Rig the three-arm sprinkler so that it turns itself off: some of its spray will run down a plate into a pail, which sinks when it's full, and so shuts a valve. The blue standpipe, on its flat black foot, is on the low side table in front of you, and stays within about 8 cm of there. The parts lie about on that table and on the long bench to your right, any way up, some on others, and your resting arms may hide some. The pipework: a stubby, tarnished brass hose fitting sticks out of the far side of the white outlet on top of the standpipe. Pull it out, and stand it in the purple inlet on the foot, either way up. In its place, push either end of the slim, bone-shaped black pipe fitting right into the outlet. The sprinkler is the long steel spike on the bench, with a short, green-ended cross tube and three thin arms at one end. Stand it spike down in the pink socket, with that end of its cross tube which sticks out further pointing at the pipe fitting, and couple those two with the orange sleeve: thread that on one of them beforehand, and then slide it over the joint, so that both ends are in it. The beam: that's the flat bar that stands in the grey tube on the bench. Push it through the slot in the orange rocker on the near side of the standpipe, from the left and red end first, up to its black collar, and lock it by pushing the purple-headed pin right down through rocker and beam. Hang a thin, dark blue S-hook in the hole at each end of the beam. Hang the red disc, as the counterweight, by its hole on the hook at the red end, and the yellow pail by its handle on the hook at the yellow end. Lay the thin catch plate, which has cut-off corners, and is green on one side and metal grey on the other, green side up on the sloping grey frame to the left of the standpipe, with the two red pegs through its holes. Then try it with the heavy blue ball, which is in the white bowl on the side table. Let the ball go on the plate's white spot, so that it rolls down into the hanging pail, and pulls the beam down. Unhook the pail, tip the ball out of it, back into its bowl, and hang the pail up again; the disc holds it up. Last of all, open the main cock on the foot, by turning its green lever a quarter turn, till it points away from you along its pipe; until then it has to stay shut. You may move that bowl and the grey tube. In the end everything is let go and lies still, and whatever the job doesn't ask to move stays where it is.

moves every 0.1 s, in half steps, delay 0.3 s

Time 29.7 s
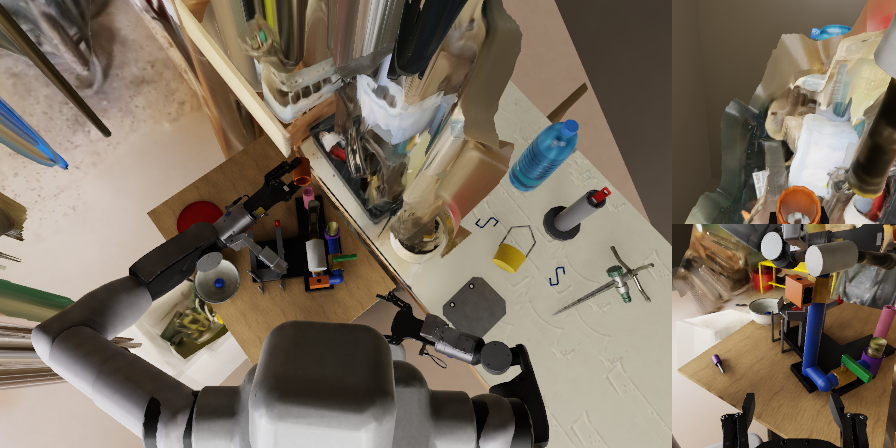C573 R522787292410526535537500593070e589744193 L488759364577480560533594490037e390732273

L507506477
L500500483
L501504491
hold
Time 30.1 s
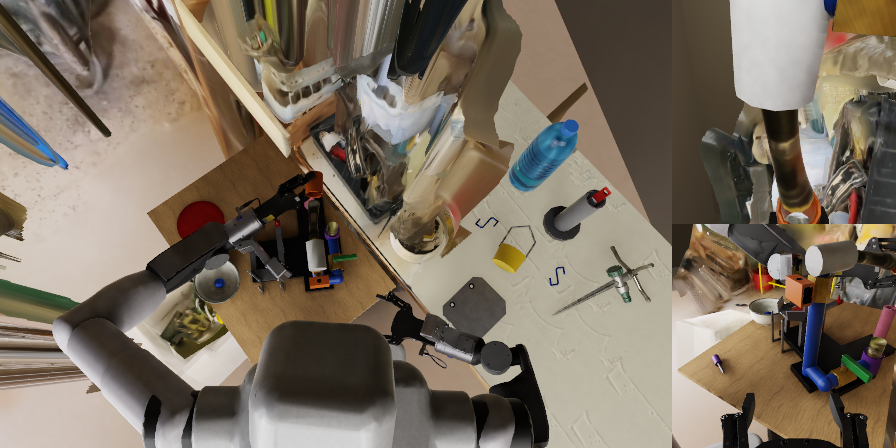C573 R522787292410526535537500593070e589744193 L493766360583480552526596496037e395736277

hold
L497502492
L496502489496500499490
L497502492
L499502496
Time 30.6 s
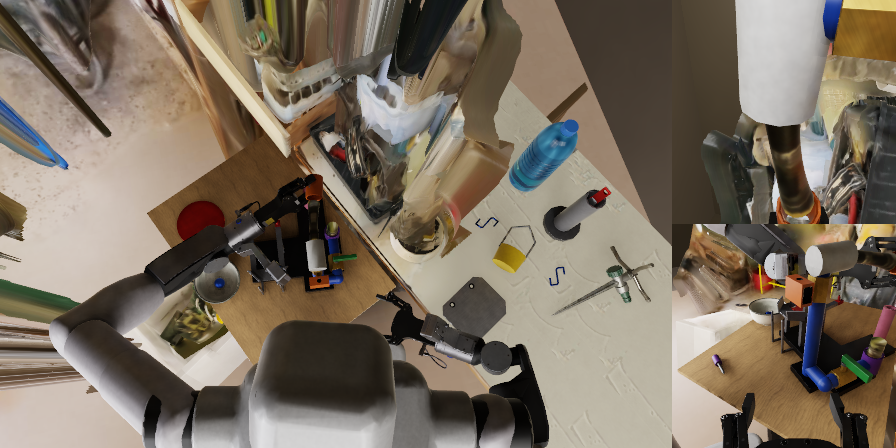C573 R522787292410526535537500593070e589744193 L493766359583480552526597496037e394736276

L500502494
L500500487496500499490
L500500481490500501490
L500500477487500500490
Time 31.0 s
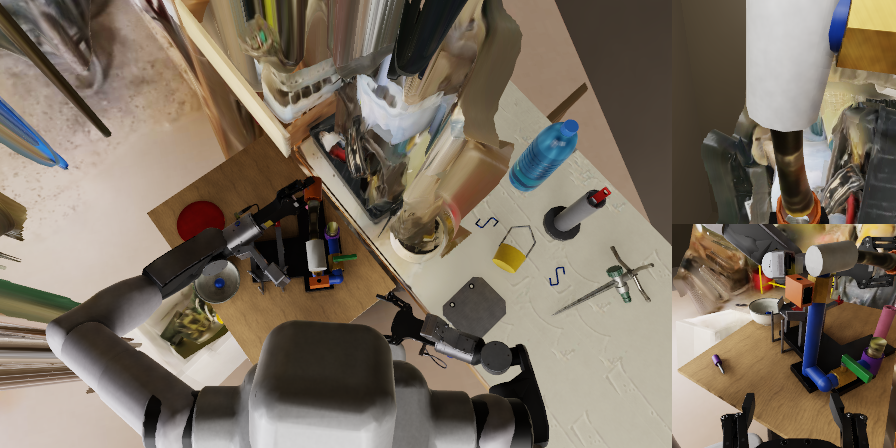C573 R522787292410526535537500593070e589744193 L492766357583481553526596494037e393735274

L502500474487500498490
L503502472485502499490
L501500466490502501490
L500496462
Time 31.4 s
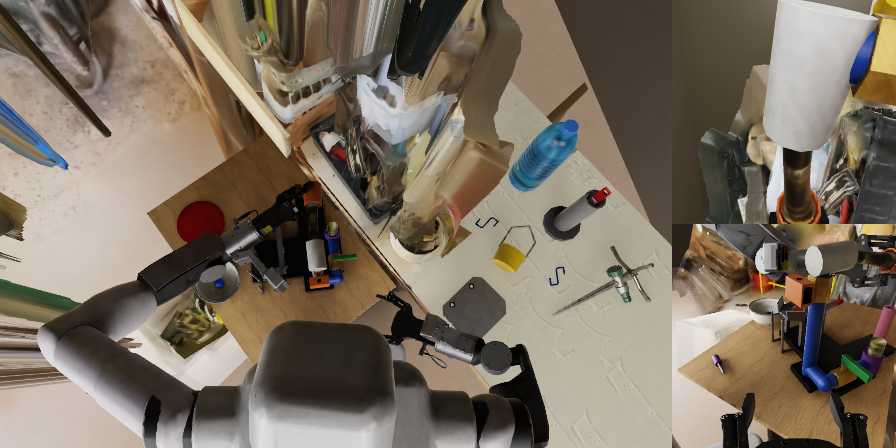C573 R522787292410526535537500593070e589744193 L492766354583484554526596488037e391733272

L501498466496500499490
L500498470
L500500483
L500502494
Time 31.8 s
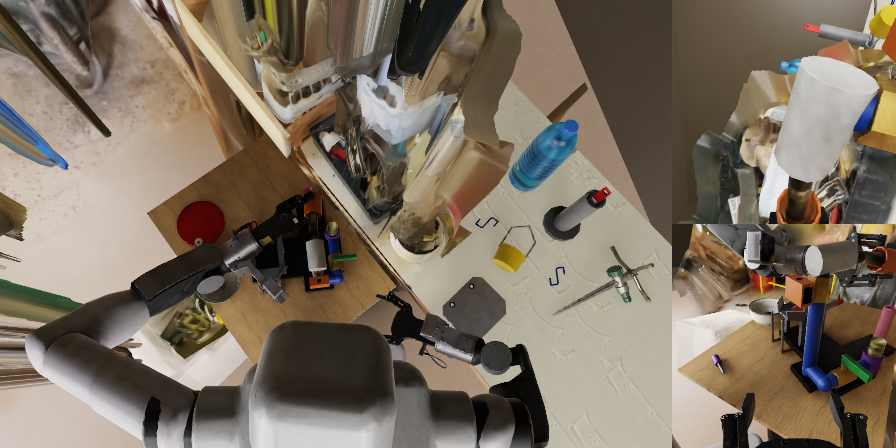C573 R522787292410526535537500593070e589744193 L492766348583488555526595482037e388731269

hold
hold
R513500502499498496464 L500500500500500500518
R525500504500496494464 L502500499500500500518
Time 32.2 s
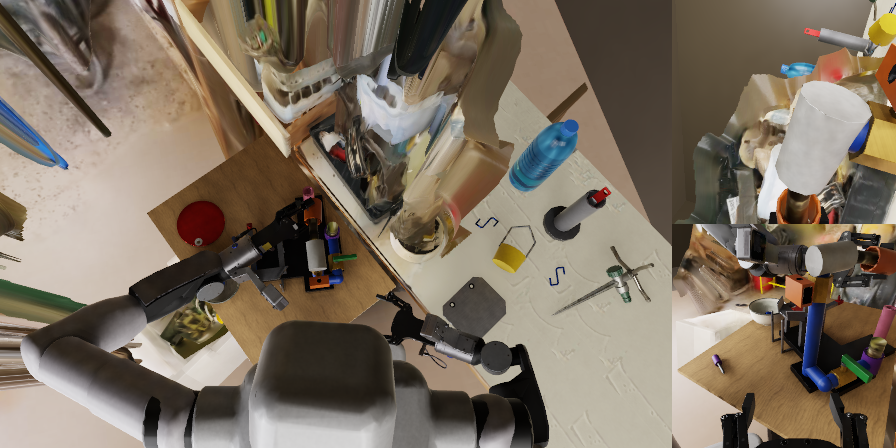C573 R522787292410526535537500593070e590744193 L492765345583488555526594481037e386730267

R555498511502490482476 L500500500500500500516
R579500515504486475493e572470536
R608494530508482468500e592456553 L489502491
R623496536510480461500 L477504483
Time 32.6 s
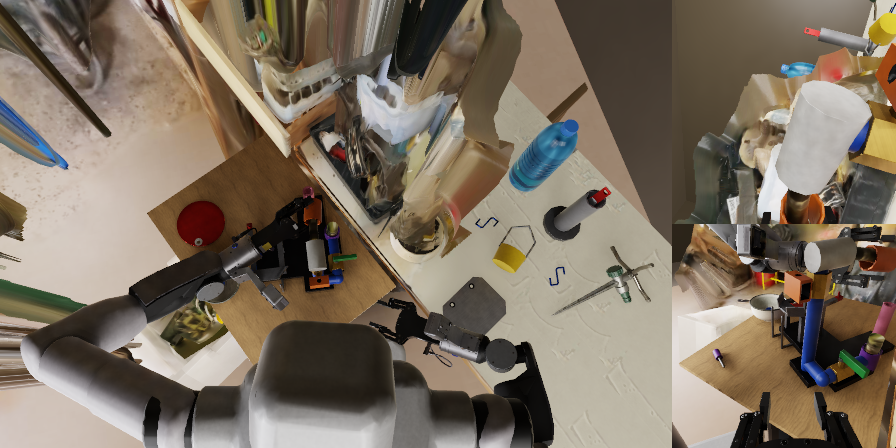C573 R525787292410530533534499594038e593743194 L492765345583488555526595481051e386730267

R628490553513480459500 L456508471496500501500
R625484560515482463500e578442572 L441510463494502500500
R622480570519482464500e576430577 L433510472478502497500
R619484569517482462500 L436510486463502496500
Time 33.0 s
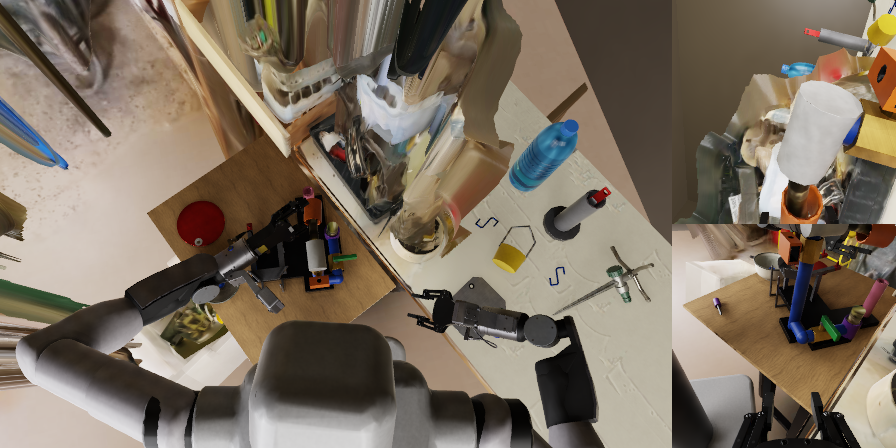C573 R547786297416548523520488597034e608736204 L489766343583488555527594481053e385728265

R616480572517484464500 L431504490451502494500
R617476576518484466500 L423502491442504492500
R620478573515482463500e540412579 L419500492440504493500
R623482567512482460500e535398581 L418498495444502492500
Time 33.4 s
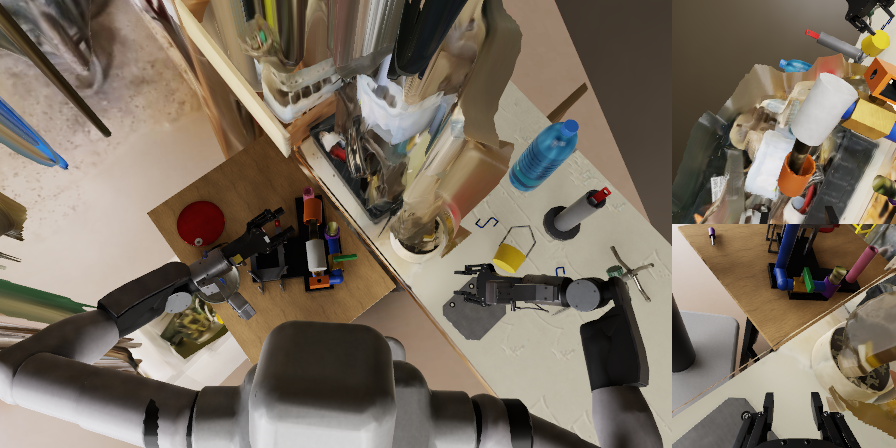C573 R571783310427566520502473596034e621724219 L476768338583497555529587461053e379719258

R626490552504482456500 L417498493444504492500
R630498539497484454500 L415502493443504494500
R630504521489486451500 L414498496445502494500
R630508502484488448500 L415498498445502494500
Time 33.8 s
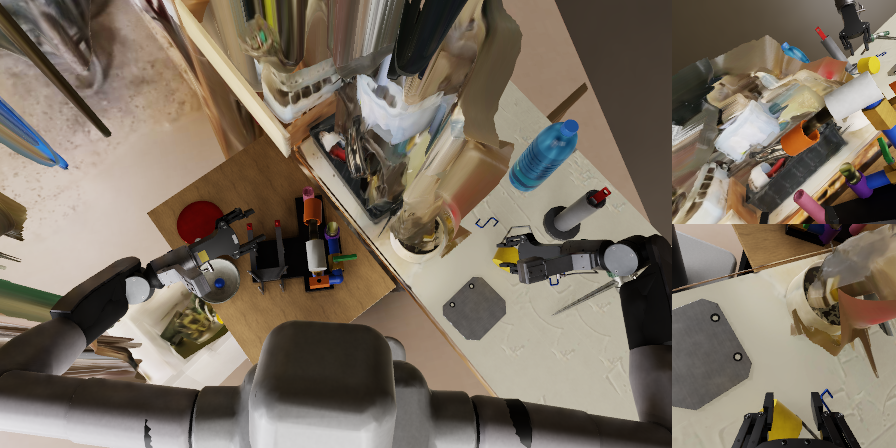C573 R595779324444581519482466592034e628709234 L460769336585515550533559426053e376708251

R624518478475490447500 L422500500449502494500
R624524466470492445500 L430498501456502494500
R616528451467492448500 L452498502472502497500
R609530441466494450500 L468498505483500500500
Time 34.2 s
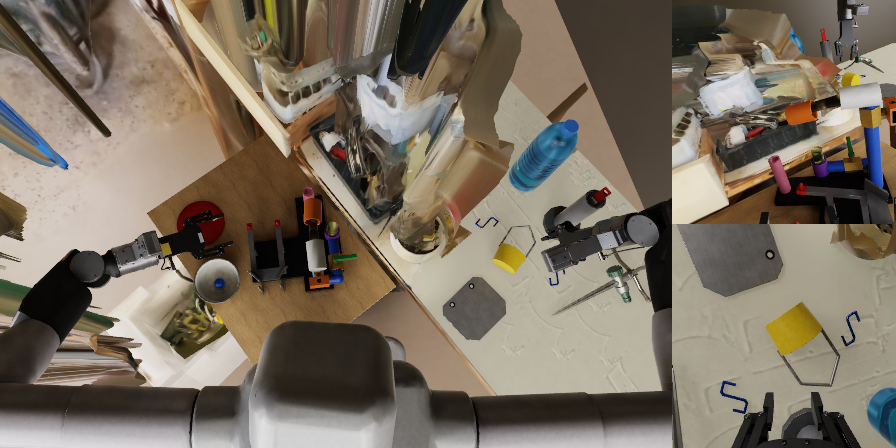C573 R622780327475597507463484591034e628696246 L444770333588529537533520408053e375702246

R590528443470498457500e483464548 L487498505493500498500
R571524450475500464500e482468546 L496498506
R551514465483498474500
R530510477489498487500
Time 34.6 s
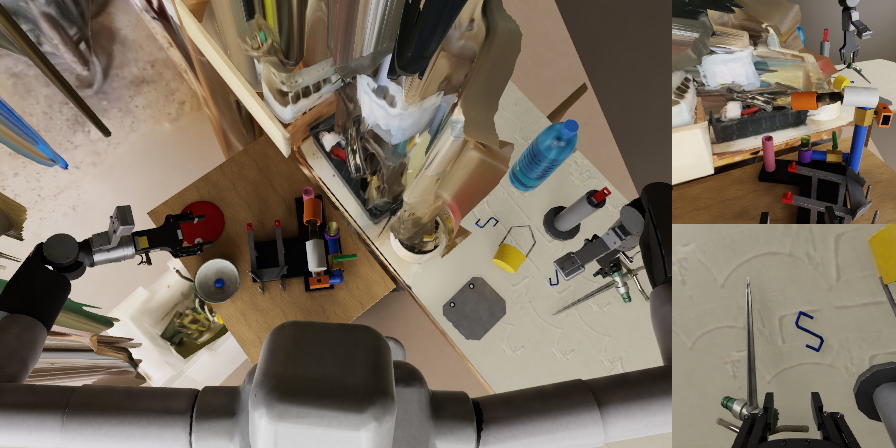C573 R645786317511598485459518589034e626688256 L435770333589534530532500405053e375702246

R515506488494500494500
R507502495
hold
hold
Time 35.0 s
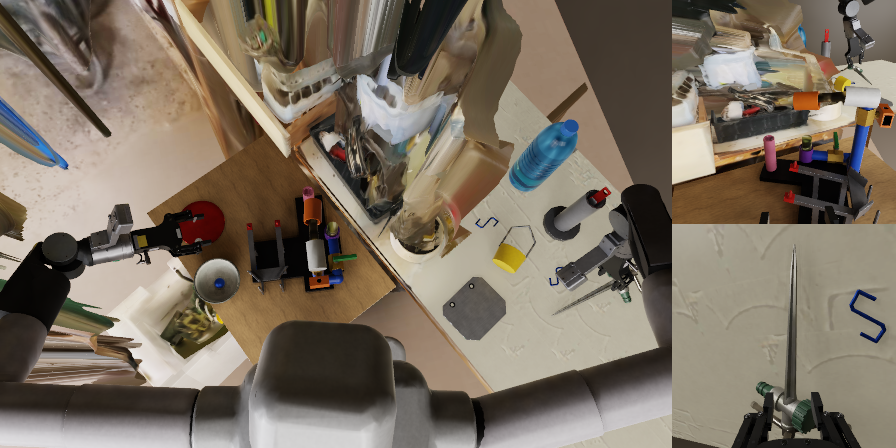C573 R654788311526593475462534586034e624685261 L435770333589534530532500405053e375702247

hold
R503512497
R504522494
R507534491
R511540490501500497500
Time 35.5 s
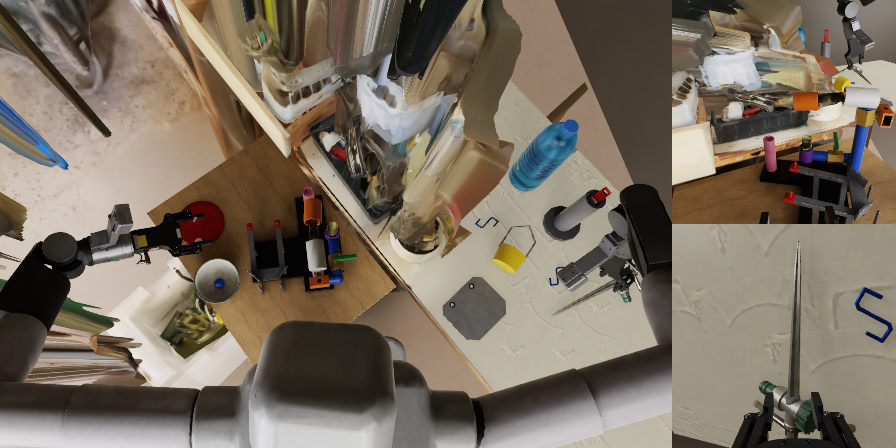C573 R654789311527593474463535586034e623685262 L435770333589534530532500405053e375702247

R511536490
R507530489
R504516494499498498466
R503506497499498498466
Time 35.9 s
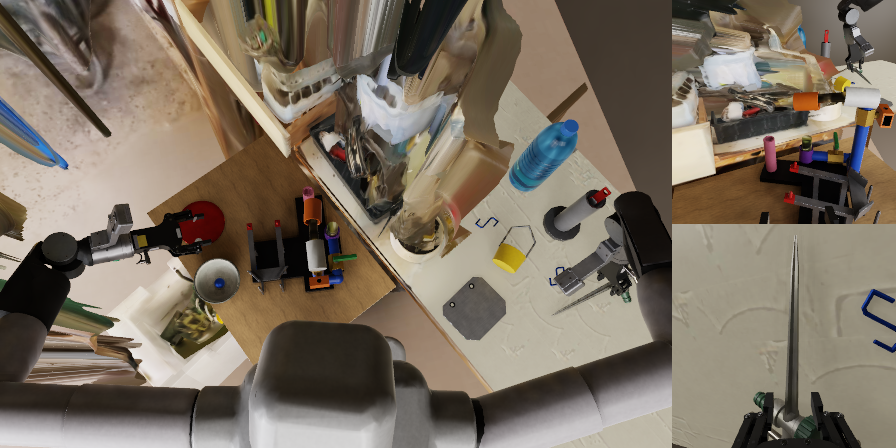C573 R656796309527593475463534586034e623686264 L435770333589534530532500405053e375702247

R500502500500500500479
R500500500500500500489
R500500500500500500489
R500500500500500500489
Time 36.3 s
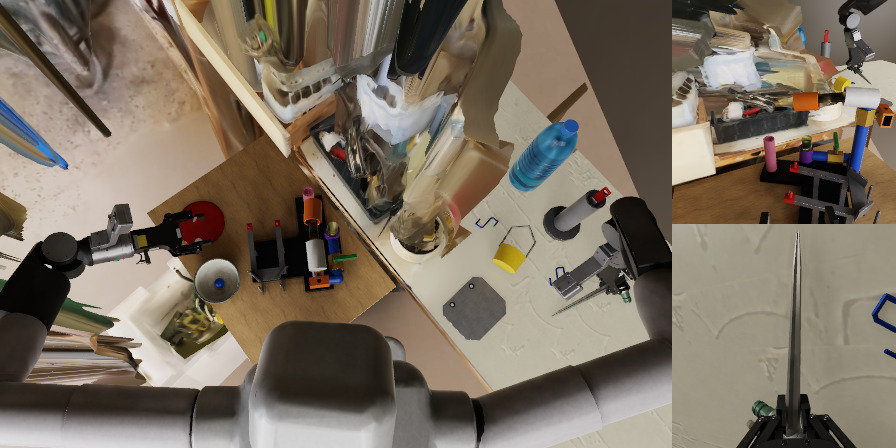C573 R657798308528592475463535586012e623687264 L435770333589534530532500405053e375702247

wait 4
R497486499
R493474498
R490448501
R485426501
R487436506
R490454508
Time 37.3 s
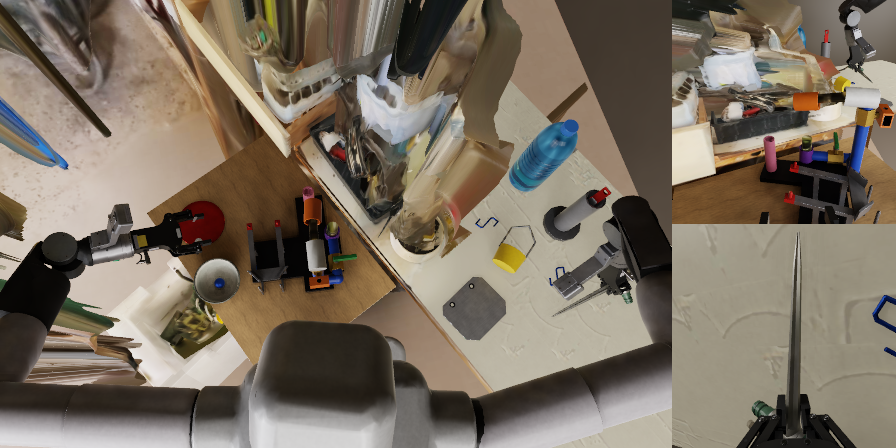C573 R656795307528592474463536586012e624687262 L435770333589534530532500405053e375702247

R497478503e495478498
R499492504e494480508
R503494501
hold
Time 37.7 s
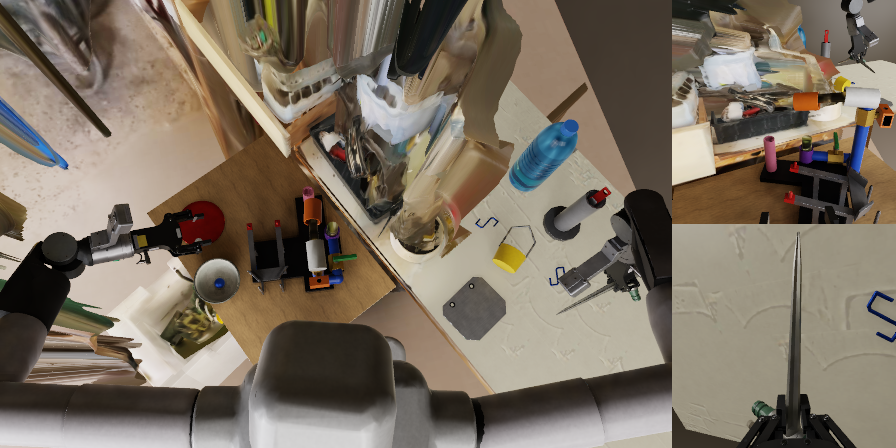C573 R654784307528593474463535586012e625685255 L435770333589534530532500405053e375702247

hold
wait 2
R505490507502496499490 L512500498503504501476
R506482513506492498490 L523498498503508501476
R512460530512484498490 L552496499509520501485
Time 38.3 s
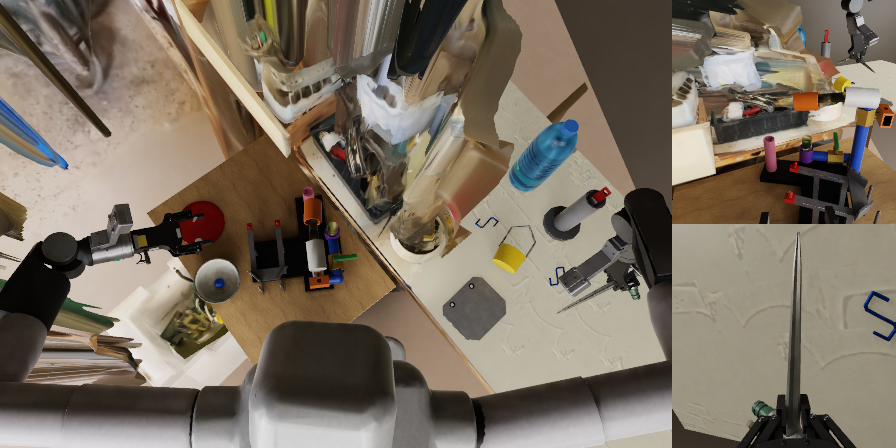C573 R653784308528593475463535586012e625683256 L435770333589534530532500405053e375702247

R516444545516476499490e498470475 L574498500514530504500
R513420563525464498490e496464459 L597490504523542505500
R515400567530456496490 L607484509529550509500
R494398568534452501490 L606474518534550512500
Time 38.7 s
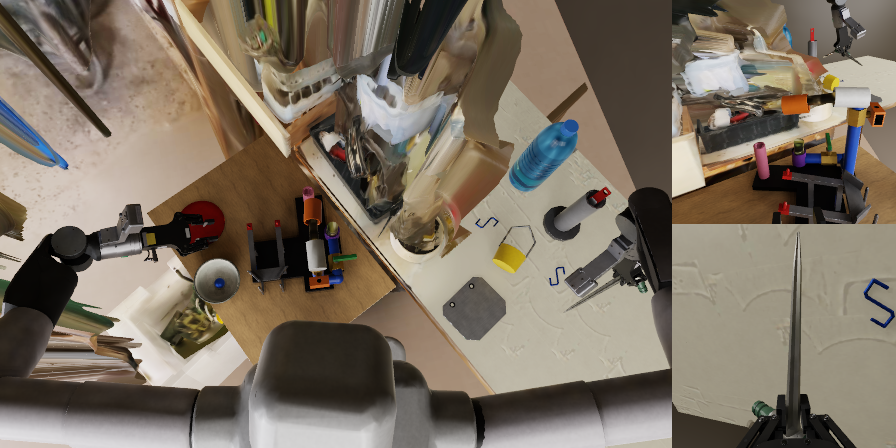C573 R656779311531593482456531584012e625682252 L442770333591534522522505403031e375705251

R477402563534450501490 L599466523538548512500
R461408552532448501490 L589456524542544511500
R452410540530448502490 L585450526543544513500
R440418529528446503490 L579438521544544512500
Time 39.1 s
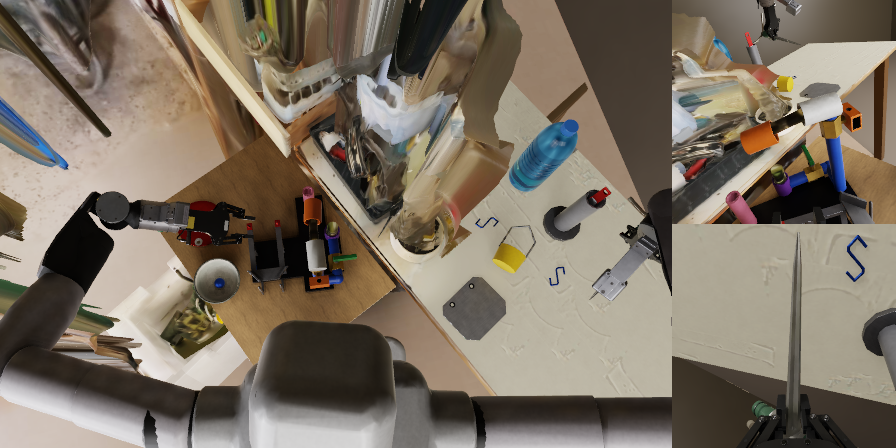C573 R657761324534593511430517570012e625678241 L462767334592540498486525404031e379712264

R429426522526446502490e492510429 L578426517546542510500
R416434514524444502490e492518433 L573414504545540508500
R407440513525444504490 L573404490544542506500
R402448504523444505490 L557412476539536501500
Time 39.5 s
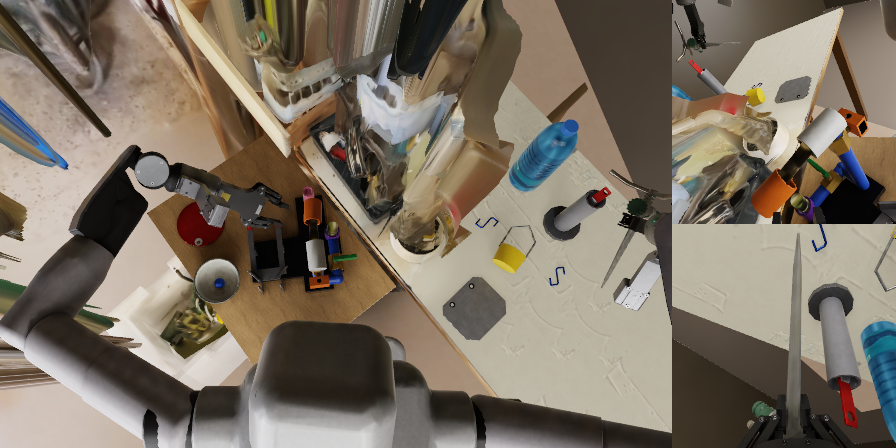C573 R646746331522589541408505539012e623674227 L478758338584552483455549425031e386714278

R396452500523444505490 L546424469532530500500e510454524
R392460493520444504490 L527452474520520502500e504454511
R389466490518442502490 L517468481511512502500
R385474487516442503490 L507488491504504501500
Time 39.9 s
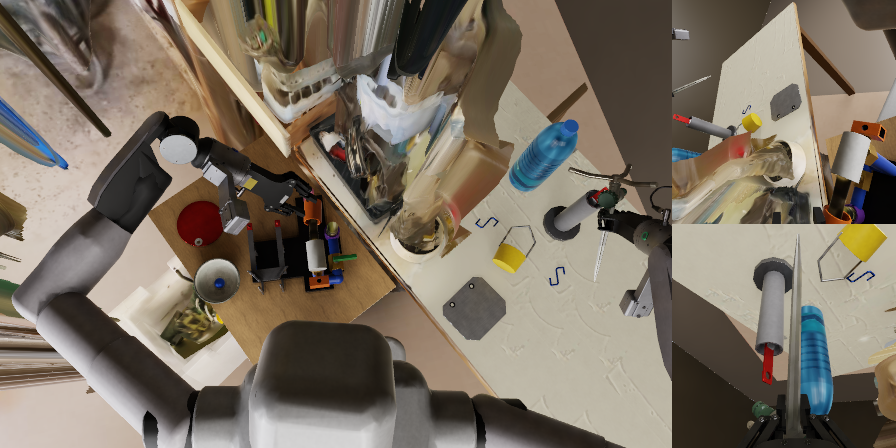C573 R626735333499581559400500498012e621677216 L491740336577560478437565457031e391710287

R383478486518442502490e505526490 L502496495
R382484484517442500490e510534499 Le497472499
R375482486518442502490 Le497466499
R374488484518442502490 L496504501
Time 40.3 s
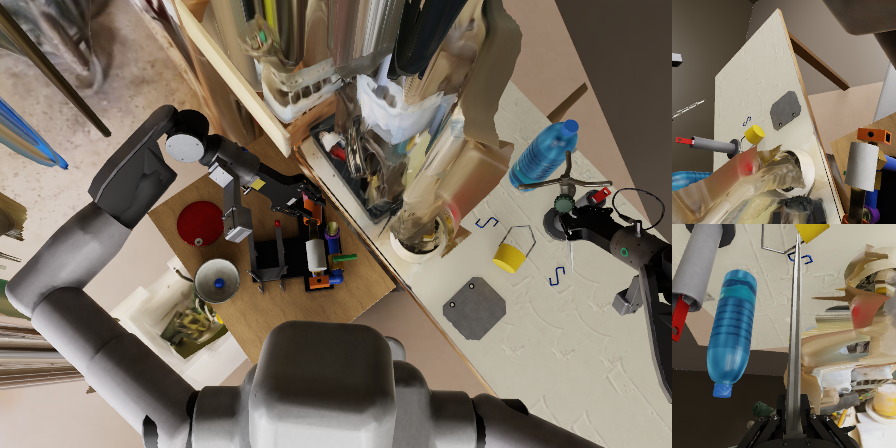C573 R603729331471572563410502456012e619677211 L494735333575562477434567466031e392704289

R376494484517440500490
R377498481515440499490
R375496482517440500490 Le500478500
R375500482517440500490 Le500474500
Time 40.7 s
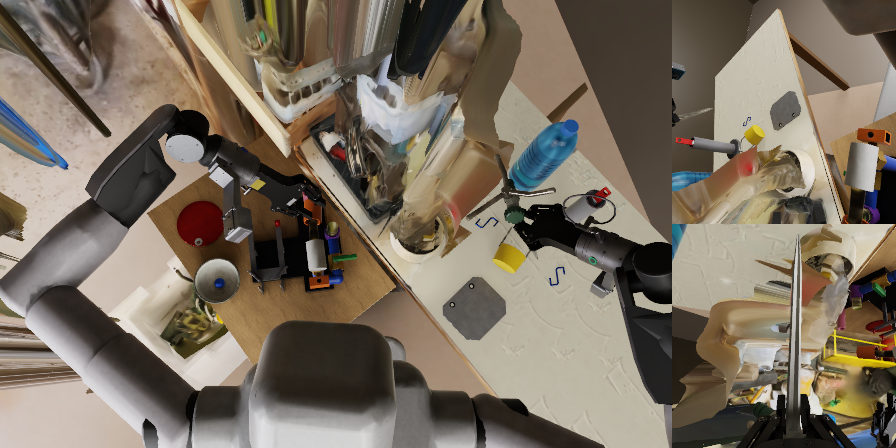C573 R578726328446565554436510424012e621682214 L494735333575562477434567466031e392700288

R375504482517440500490
R375506482517440500490
R378508483519440500490
R383508486519440500490
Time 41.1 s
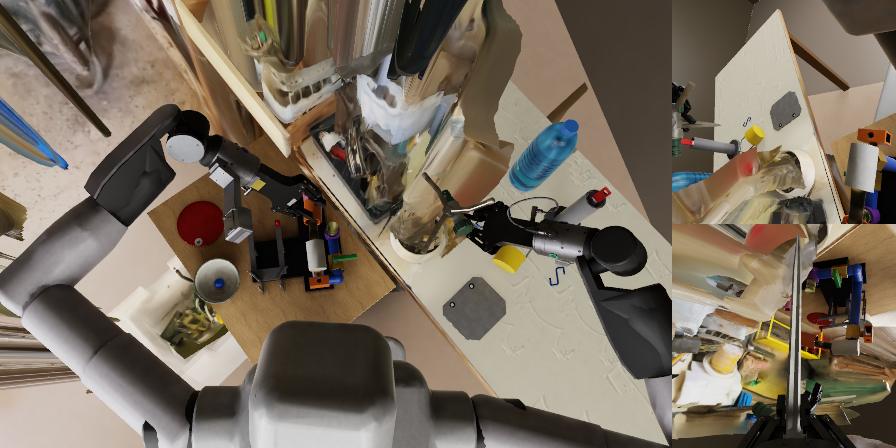C573 R554726324428561534473521406012e626690226 L494735333575562477434567466031e392697288

R383508488520440502490 Le502478499
R386506489522440501490 Le502474499
R389510490522440501490
R392512493522442501490
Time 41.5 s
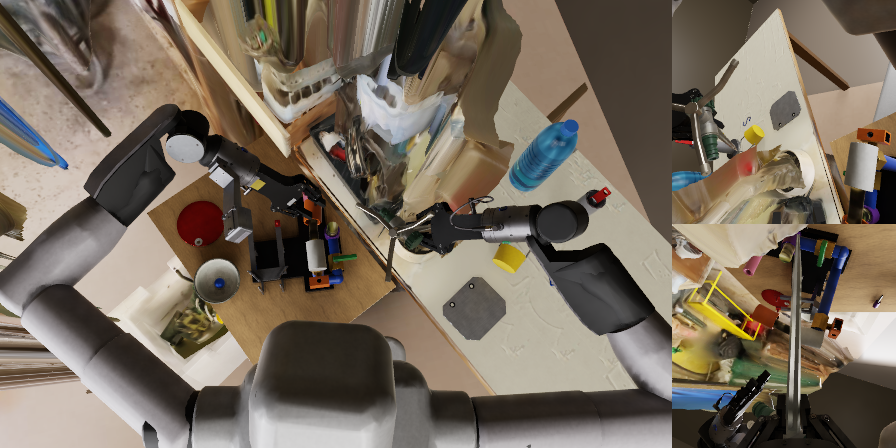C573 R531730321420560509515534407012e627705250 L494735333575562477434567466031e392696288

R397516496522442501490
R412514497519448500490
R429514503518458498490 Le503484501
R453508506515472499490 Le503480501
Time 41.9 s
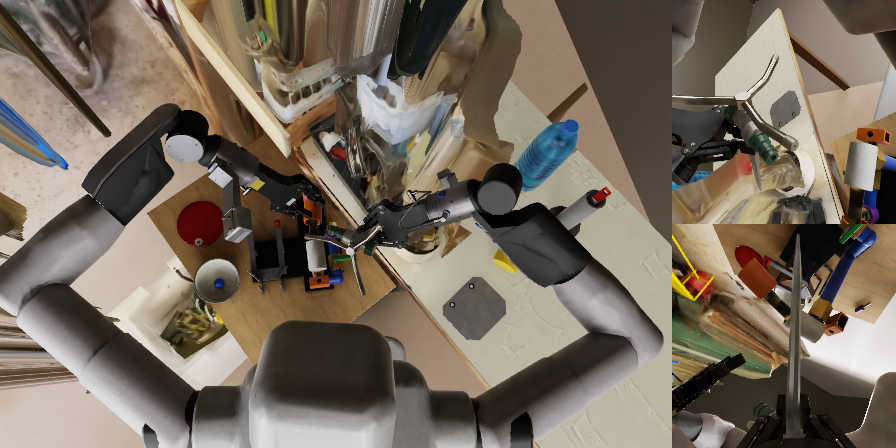C573 R510733319422561485551547428012e617716275 L494735333575562477434567466031e392693288

R470504504508482499490
R486500503504492499490
R494500500e498484505
Re502488499
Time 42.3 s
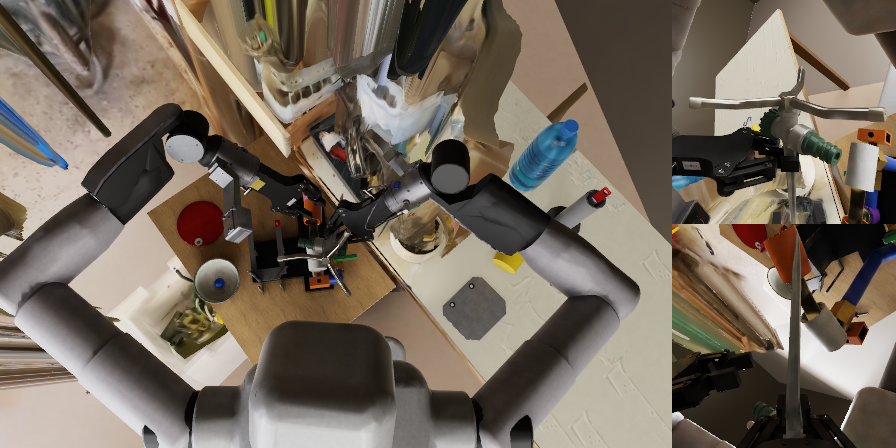C573 R498736319428564472567554450012e608710289 L494735333575562477434567466031e392691288

hold
hold
hold
hold
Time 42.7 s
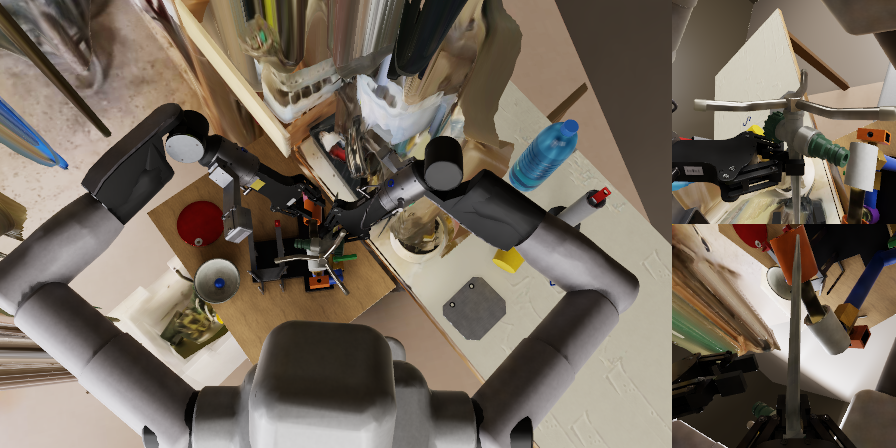C573 R497737320429565471569554452012e606708291 L494735333575562477434567466031e392691288

L509510497501502502500
L520520495500502506500
L529530492500502506500
L536536488
L533534484
L526528484
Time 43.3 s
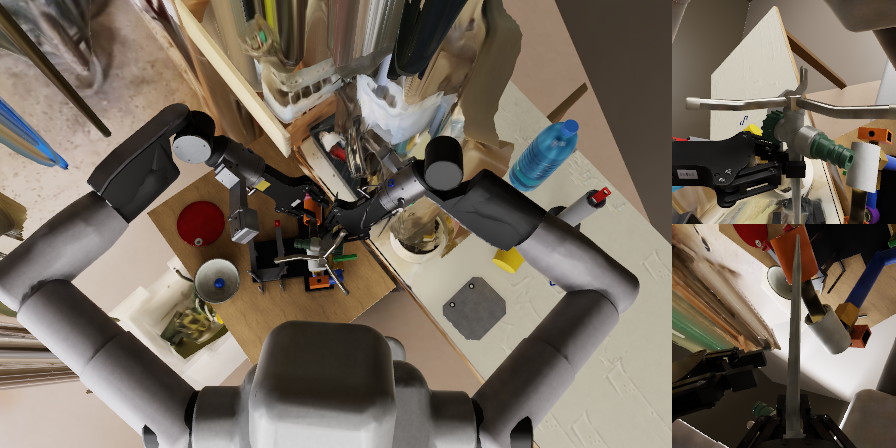C573 R497736320429564471569554452012e606708291 L496737333574564477432566467031e393691290

L514516491498502501470
L504508494498502501470
L499504498498500501482
L500502500500500500489
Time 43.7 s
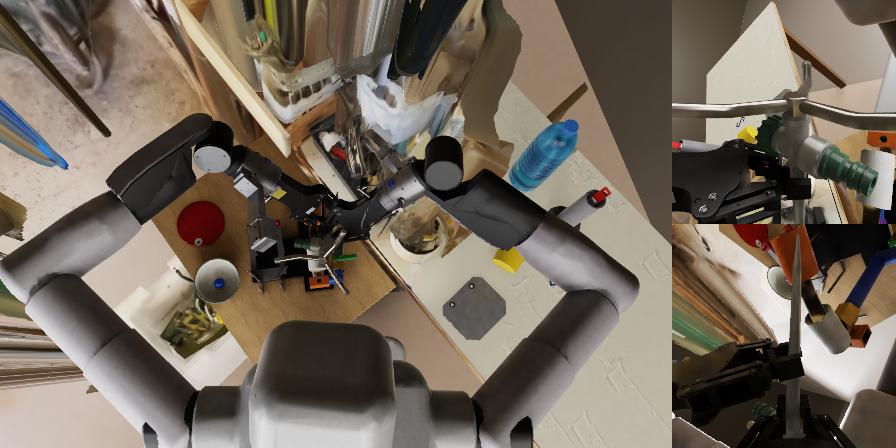C573 R497736320429564471569554452012e606708291 L502742331573564476432566468025e395693292

L500502500500500500489
L500502500500500500489
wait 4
R500500500500500500519
R500498500500500500519
R500500500500500500516
hold
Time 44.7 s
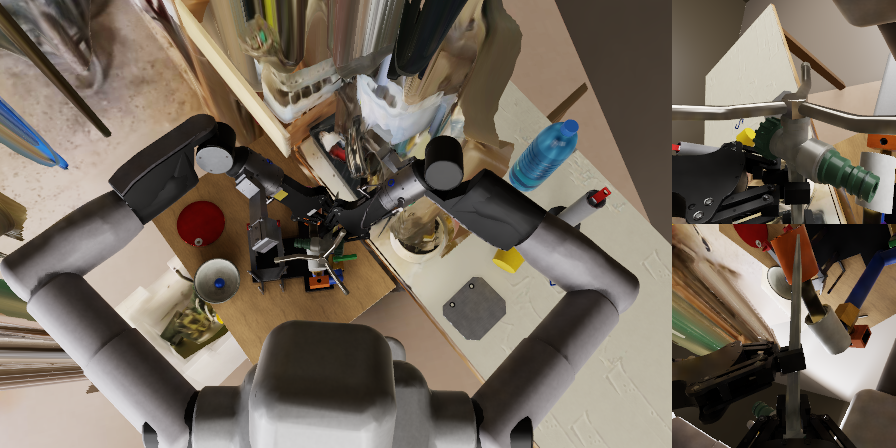C573 R497736320429564471569554452013e606708291 L502743330573564476432565468012e396693293

hold
hold
hold
hold
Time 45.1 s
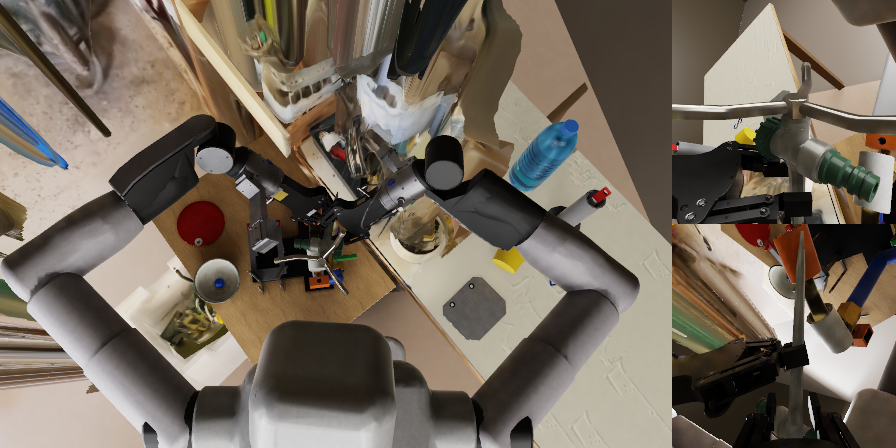C573 R497736320429564471569554452030e606708291 L502744330573564476431565468012e396693293

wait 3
R512492504
R520484508
R534466518498504501500
R546456522e521454482
R538462523491518503524e531450472
R528474520484532501524
R520484510473540503515
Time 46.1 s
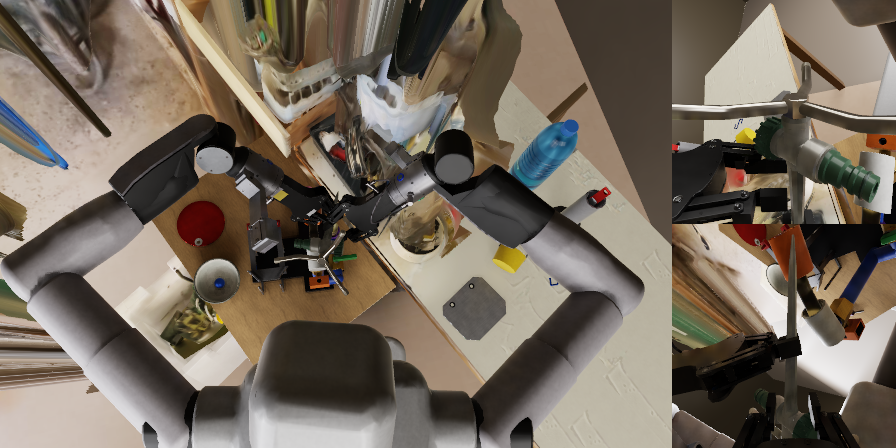C573 R501732321429564470569553451030e608706289 L502743330573564476432565468012e396693293

R517486507466544505500
R517492505461544505500e532488453
R517494505461544505500e530488453
R517496507461544505500
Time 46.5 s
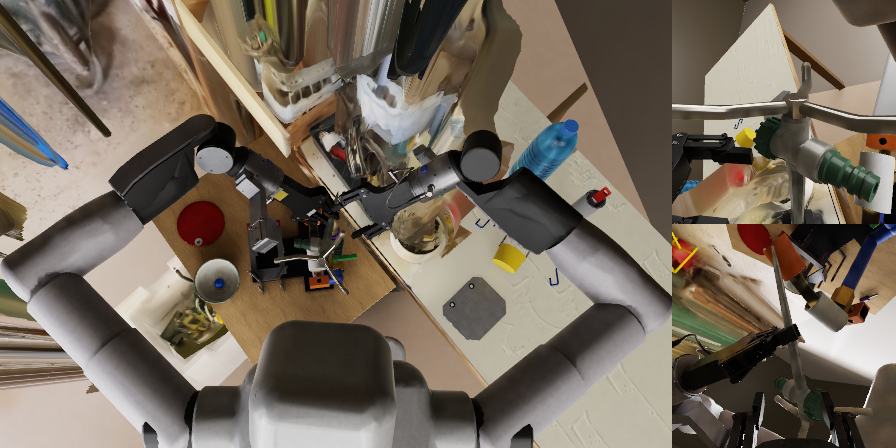C573 R506727324421557478553545428053e614701283 L502743330573564476432565468012e396693293

R517496505460542507500
R513504502458540508500
R511506502456540509500
R511510500456538509500
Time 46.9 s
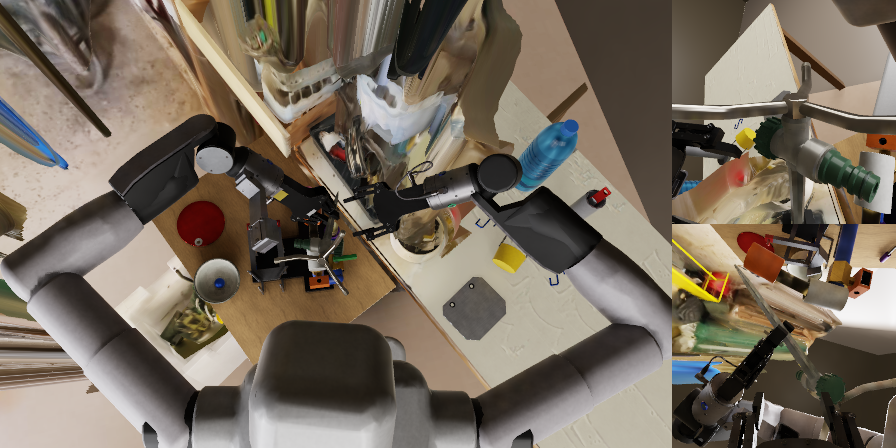C573 R509725326413549489524522406053e620700274 L502743330573564476432565468012e396693293

R511512500456538509500
R509516501453536512500
R507518502453534512500
R505524502453534512500 L497496503496494499490
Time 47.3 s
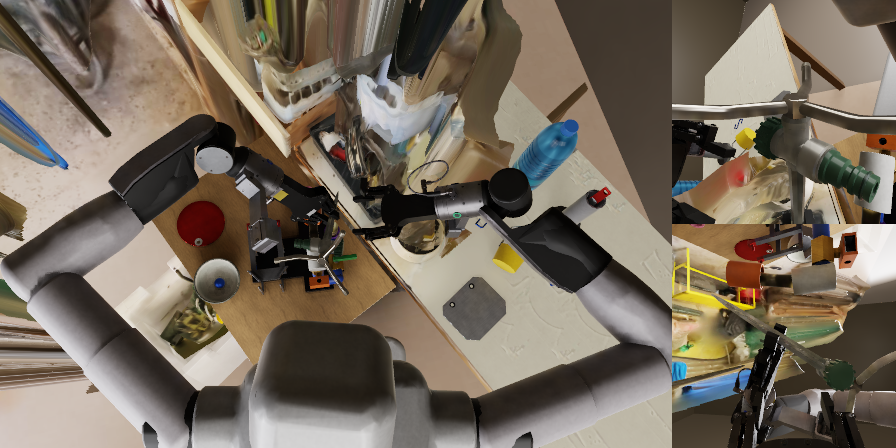C573 R511725327409541501495491401053e624701266 L502743330573564476432565468012e396693293

R502526499454532514500 L494492508492490496490
R502532499453532516500 L488486519484482491490
R500534500453532516500 L485480529474472486490
R496538501452530519500 L479484543469462485490
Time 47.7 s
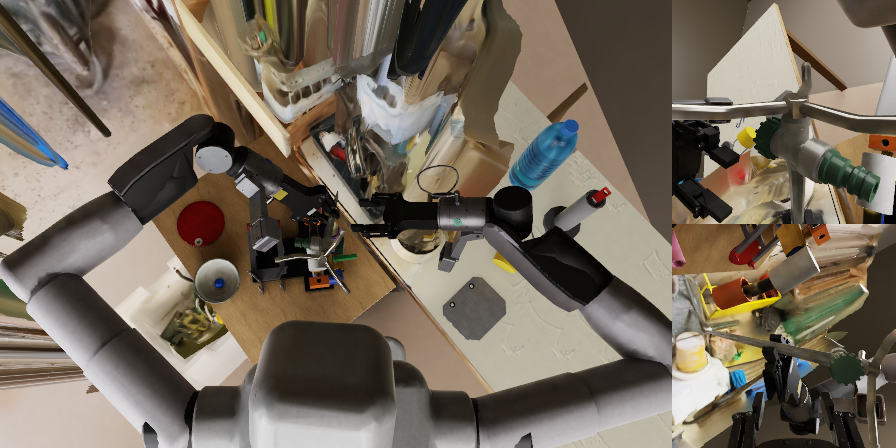C573 R511728328407534513473458414053e626702260 L502742331574563476433565465012e395693292

R494540500452528521500 L479490550467456484490
R492548503452528521500 L480498553467454484490
R488552502452528521500 L483506555468454486490
R482558502453528523500 L486516551468454486490
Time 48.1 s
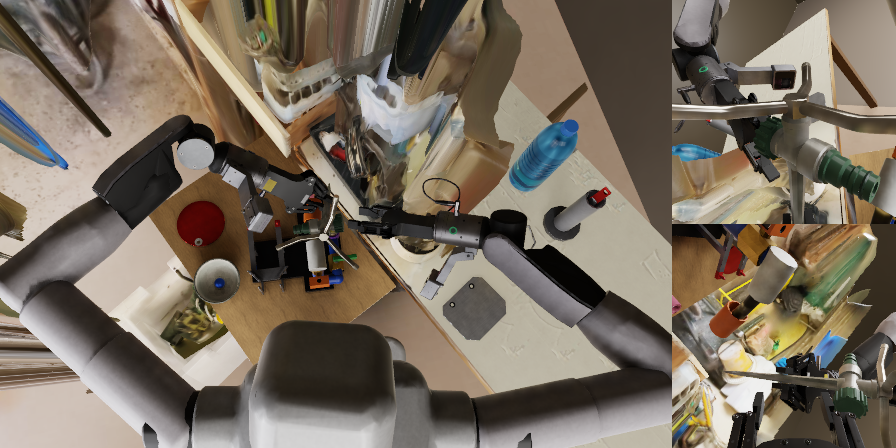C573 R511734329407527524464427441053e627704256 L500738337584551483450562440012e392695289

R477562502453528523500e493534511 L485524550468454486490e484530478
R472570504453526525500e490544520 L485536548468456486490e486532479
R468574507452526527500 L486538545467456484490
R468574507459524523500 L484550539467456484490
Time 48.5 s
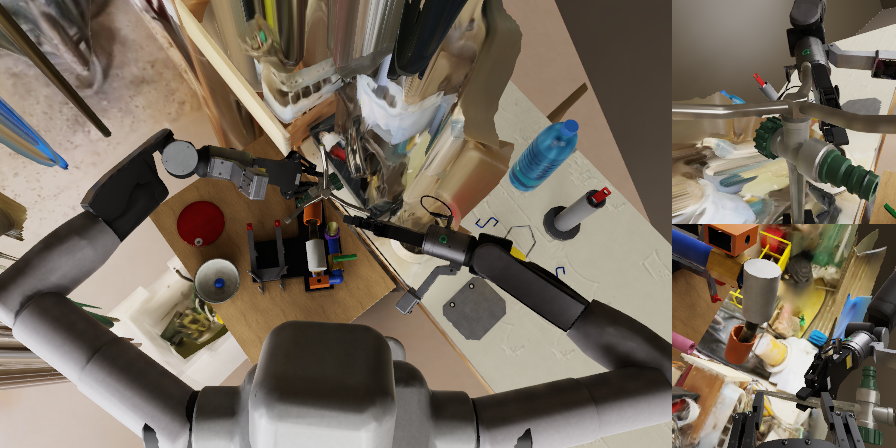C573 R508744331409521536469408477053e626707257 L497738350592539503482549415012e388698284

R468566507467520520500 L482560534467456484490
R475546502477514514500 L479574524466458482490
R484532501486508507500 L478578516467460480490
R492514501492502503500 L480576505473470484490
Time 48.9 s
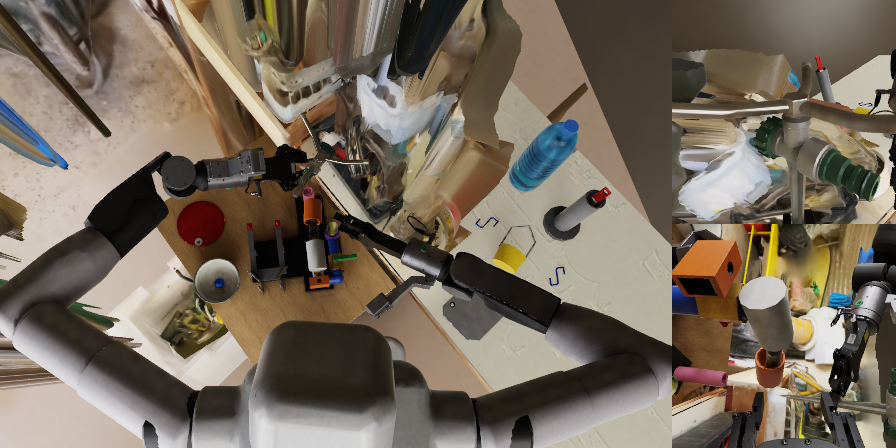C573 R503757334414518547485402510053e623716261 L494745360591531527518527406012e386703281

R498504501 L484568497480480486490
L492552496490490491490e502532495
L497544497e504526499
L501520497
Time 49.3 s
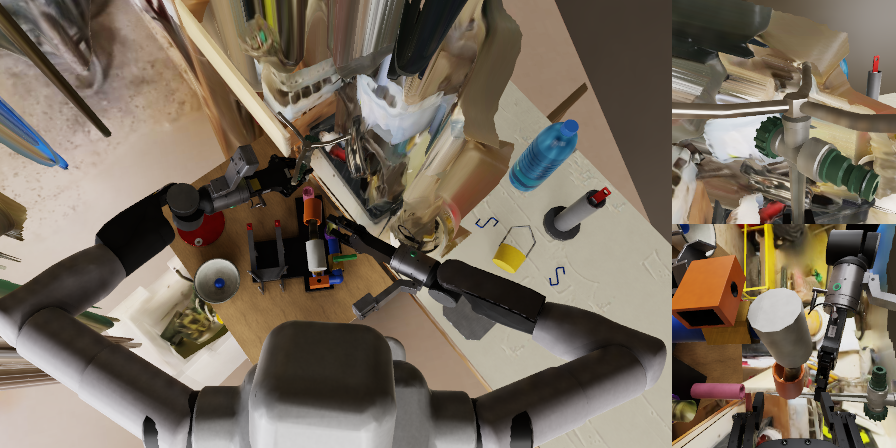C573 R500763334415518550491402520053e621720264 L489759364586527544544504410012e385709279

L501506497
hold
hold
L503504497500500500490
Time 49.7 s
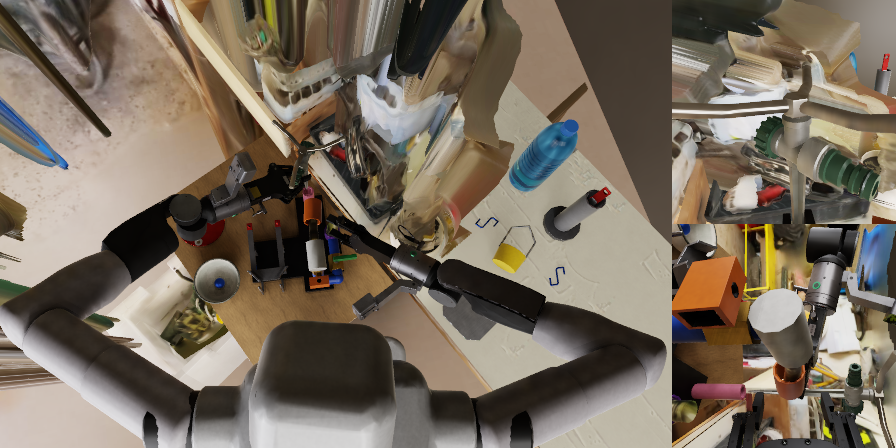C573 R500763334415518550491402520053e621720265 L488766364585526546547500412012e386713278

L503510497497498499490
L502508495
L502504495
L501512497
L502522499
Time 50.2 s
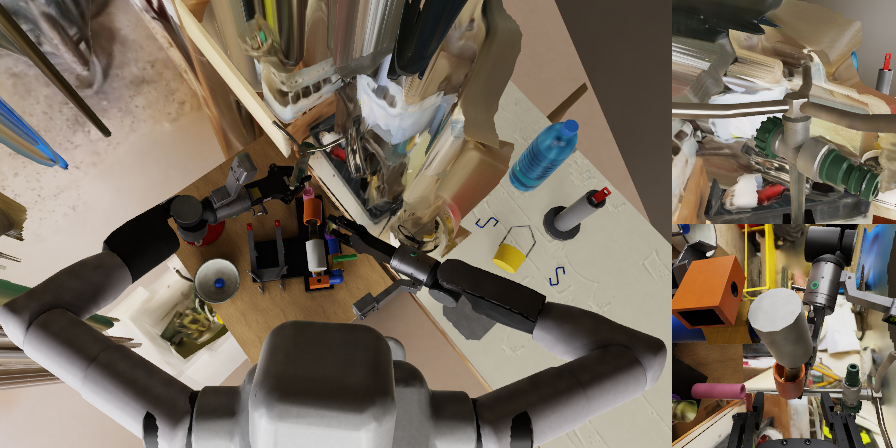C573 R500763334415518550491402520053e621720265 L489767364585526546548500412012e386713278

L500536500
L500542500497500499490
L497546499
L499546498496500499490
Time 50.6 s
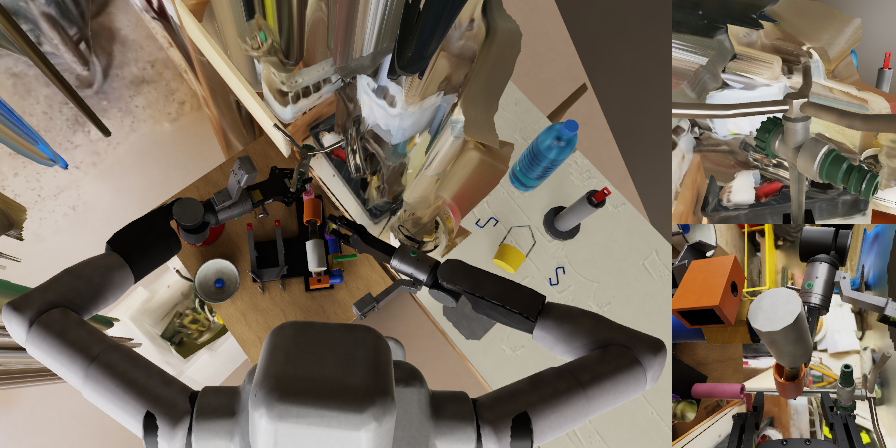C573 R500763334415518550491402520053e621720264 L489769364585526546548499412012e387714279

L499532498496492501490
L500516500498482501490
L499510498498476501490
L499510498498476501490
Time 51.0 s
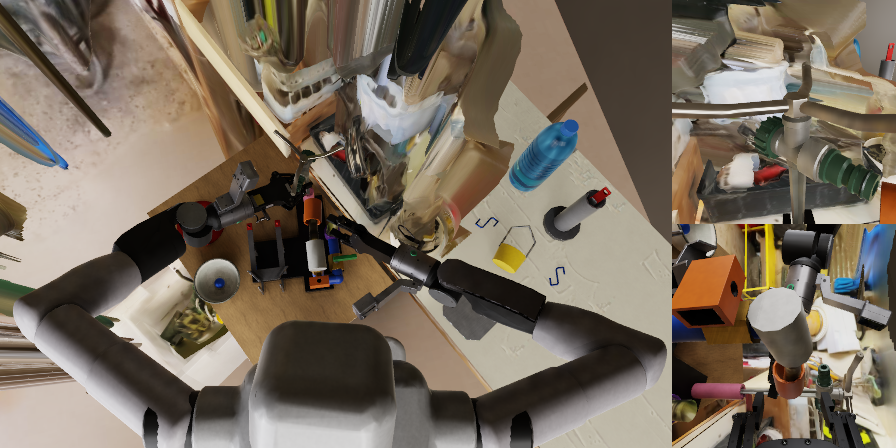C573 R500763334415518550491402520053e621720264 L489777364584526547549498413012e389717281

L499510498498476501490
L497510499500474500490e500520489
L497510499501474502490e503522490
L497510499498476501490
